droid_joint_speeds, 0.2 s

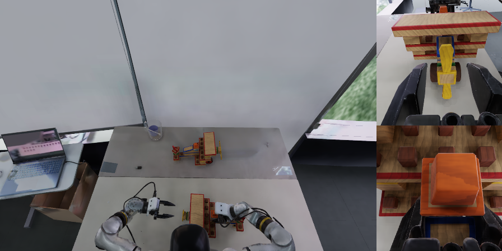R joints -90 -97 111 -24 57 -6 42, 208 -117 104, 6 69 -72, 100 -9 0, 31. L joints -93 78 -130 -3 -85 -49 -59, 224 76 166, -7 -97 -21, -100 8 -4, 39. Camera -67 -1 1086, 65 -1 -76, -3 -100 -2

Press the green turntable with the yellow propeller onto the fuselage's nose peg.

[0.00, 0.00, 0.00, 0.00, 0.00, 0.00, 0.00, 1.00, -0.01, 0.01, -0.01, -0.02, 0.00, 0.04, 0.02, 0.52]
